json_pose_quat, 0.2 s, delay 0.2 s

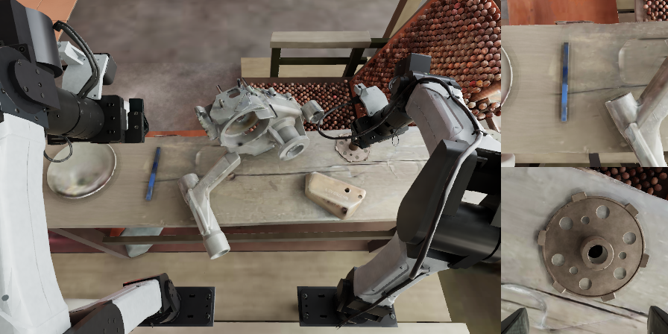R 386 -281 101, 27 5 -96, 36 -93 5, 63. L 273 244 305, 47 1 -88, 2 -100 0, 98. Camera -7 6 696, 46 1 -89, 0 -100 -1
{"right": {"position": [0.386, -0.281, 0.101], "rotation": [0.001, 0.973, 0.186, 0.140], "gripper": 0.063}, "left": {"position": [0.273, 0.244, 0.305], "rotation": [0.001, -0.970, -0.008, -0.242], "gripper": 0.098}}

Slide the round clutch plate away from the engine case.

{"right": {"position": [0.400, -0.286, 0.090], "rotation": [0.004, 0.968, 0.208, 0.140], "gripper": 0.062}}
